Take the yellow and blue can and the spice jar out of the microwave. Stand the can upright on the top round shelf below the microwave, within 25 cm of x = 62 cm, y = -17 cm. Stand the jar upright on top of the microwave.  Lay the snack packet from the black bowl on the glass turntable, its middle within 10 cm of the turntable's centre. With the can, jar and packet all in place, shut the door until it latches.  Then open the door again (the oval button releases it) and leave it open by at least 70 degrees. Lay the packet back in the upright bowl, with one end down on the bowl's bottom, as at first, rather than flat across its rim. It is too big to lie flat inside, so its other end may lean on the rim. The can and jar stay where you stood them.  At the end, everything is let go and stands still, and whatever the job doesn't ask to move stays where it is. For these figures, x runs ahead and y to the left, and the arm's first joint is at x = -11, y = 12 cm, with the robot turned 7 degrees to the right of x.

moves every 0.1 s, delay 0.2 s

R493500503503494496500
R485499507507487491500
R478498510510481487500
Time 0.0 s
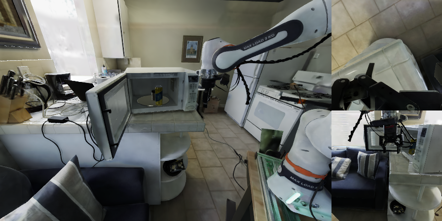C524 R565568422510599510457513411087e647474340

R472498512511478485500
R471497514511478484500
R472497516511478484500
R473495517511478483500
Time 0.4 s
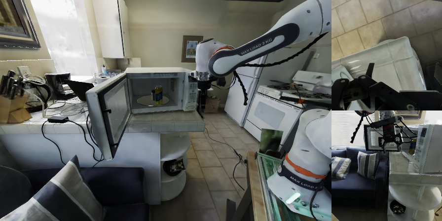C524 R559568423519595523477527407087e643474342

R474494517512478483500
R474493516512478482500
R474493516512478482500
R474493515511478482500
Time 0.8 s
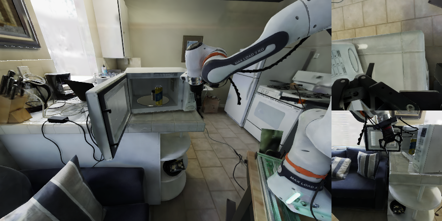C524 R551568427525588540503540409087e635475345

R474493515511478482500
R474493515511479483500
R473493515512479483500
R473493515512479483500
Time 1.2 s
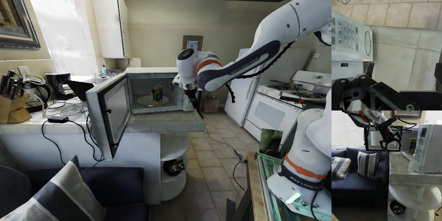C524 R544567430527579556530548418087e629476347

R472493514512479483500
R472493514512478483500
R471493514512478483500
R471493514512478483500
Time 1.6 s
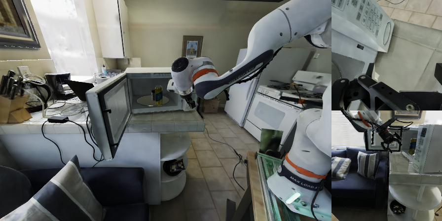C524 R537567433525568569551551431087e625477348

R469494514512478484500
R468494514512478484500
R467495513511477485500
R467496513511477485500
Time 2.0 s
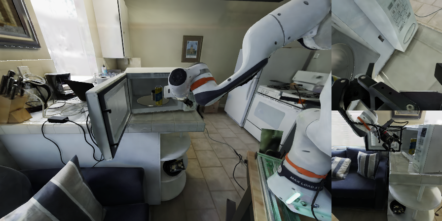C524 R529565437518553583574548453087e620479349

R467497512511477485500
R469497511511477484500
R470498510511477484500
R471498510511477484500
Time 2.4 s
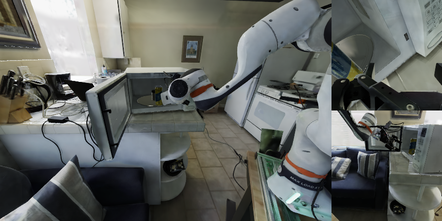C524 R520564441506541591589539477087e617480351

R472499510511477484500
R472499510511477484500
R473499510510478485500
R481500508507484489500
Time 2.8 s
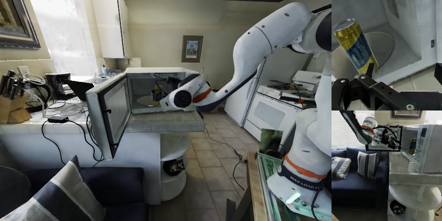C524 R511563443490529595596526502087e615481352

R483500507506485490500
R484499506506486490500
R484499506506486490500
R488499506504489492500
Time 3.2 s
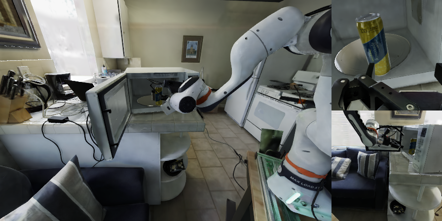C524 R506563445478523595597515519087e614482354

R489500506503491493500
R489500505503491494500
R488499505504491494500
R487499506504490494500
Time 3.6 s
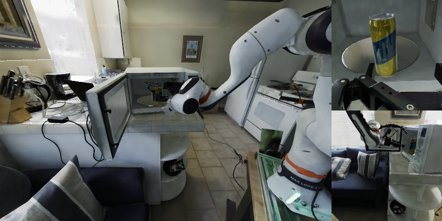C524 R503563446471521593596507528087e614482354

R488500506503491494500
R491500505502494495500
R493499505501496497500
R493499503500497498500
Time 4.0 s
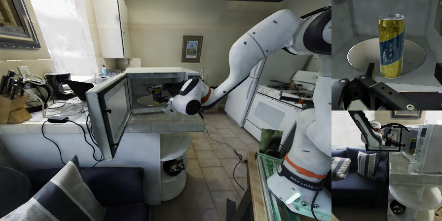C524 R501563447465519592594501535087e613482355

R494499503
R494499503
R495499504
R496499504
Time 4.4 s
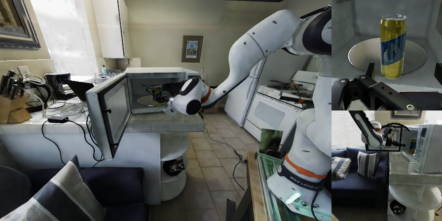C524 R500563447464519591593500536087e613483355

R497500503
R498501501
hold
hold
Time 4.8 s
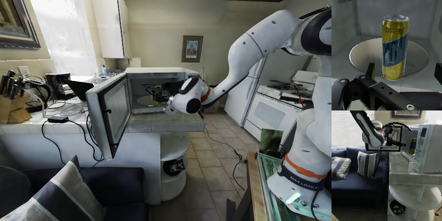C524 R499563448463519591593500538087e613483356

hold
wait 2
R493501512
R486503525
R480506538
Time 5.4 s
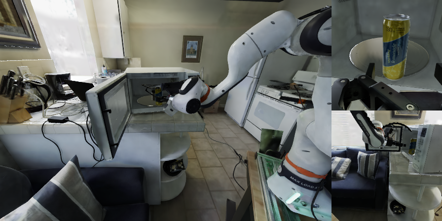C524 R499563448463519591593500538087e612483356

R482507536
R481510539
R481510537
R482509535
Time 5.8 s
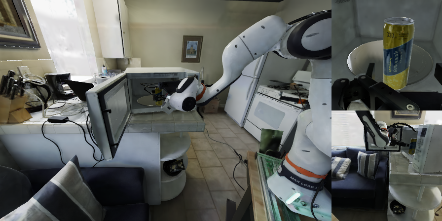C524 R495564457463519591593500538087e608487361

R483508532
R485507527
R489505519
R490504515
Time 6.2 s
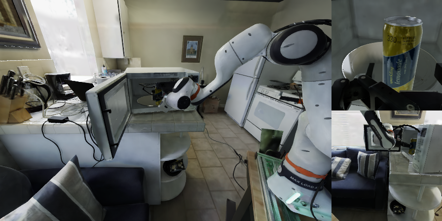C524 R491566467463519591593500538087e603491365

R492503512
R493502512
R494502511
R494503511
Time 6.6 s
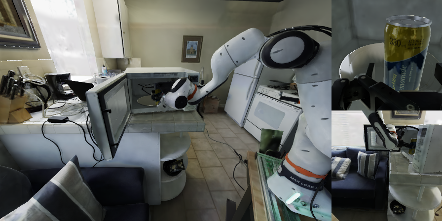C524 R489567470463519591593500538087e601494368

R495503511
R495503511
R496502508
R497501505
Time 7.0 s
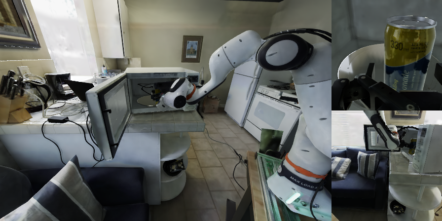C524 R487568473463519591593500538087e600495369

R498501503
R498500501
R499500501500500500460
R500501501500500500460
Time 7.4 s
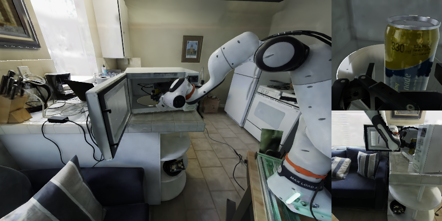C524 R487568474463519591593500538087e599496370

R500501500500500500460
R500501500500500500460
R500500500500500500460
R500500500500500500460
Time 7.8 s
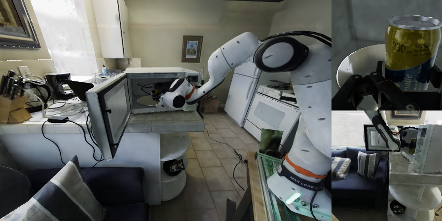C524 R487568475463519591593500538058e599497370

R500500500500500500460
R500500500500500500460
hold
hold
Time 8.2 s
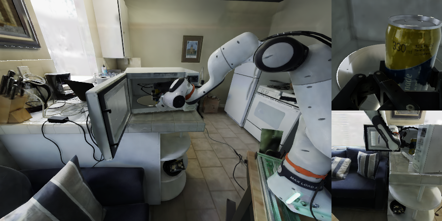C524 R487568475463519591593499538058e599496370

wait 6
R500488500
R500477500
R501473497
R504470495
R511471480
R517474467
R523477454
